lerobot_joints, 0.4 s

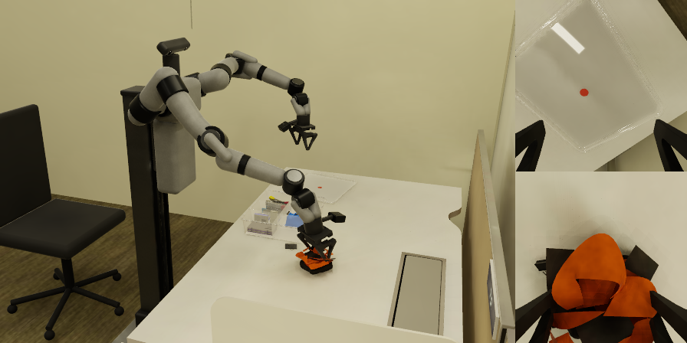R joints -42 8 -15 -40 -32 34 -61, 606 -220 51, 16 19 -97, 78 -62 1, 73. L joints -18 97 -19 -110 -16 -41 -65, 362 413 196, 0 0 -100, -71 70 0, 89. Camera 943 -1638 850, -34 88 -34, 93 36 0
{"right_j1.pos": -42.3, "right_j2.pos": 8.0, "right_j3.pos": -15.1, "right_j4.pos": -40.2, "right_j5.pos": -32.3, "right_j6.pos": 33.9, "right_j7.pos": -61.4, "right_grip.pos": 81, "left_j1.pos": -18.3, "left_j2.pos": 97.1, "left_j3.pos": -18.6, "left_j4.pos": -109.6, "left_j5.pos": -16.3, "left_j6.pos": -41.0, "left_j7.pos": -64.5, "left_grip.pos": 99}

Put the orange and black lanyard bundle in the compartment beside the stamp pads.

{"right_j1.pos": -44.1, "right_j2.pos": 10.1, "right_j3.pos": -20.4, "right_j4.pos": -41.0, "right_j5.pos": -26.4, "right_j6.pos": 35.7, "right_j7.pos": -61.2, "right_grip.pos": 69, "left_j1.pos": -18.3, "left_j2.pos": 97.1, "left_j3.pos": -18.6, "left_j4.pos": -109.6, "left_j5.pos": -16.3, "left_j6.pos": -41.0, "left_j7.pos": -64.5, "left_grip.pos": 99}
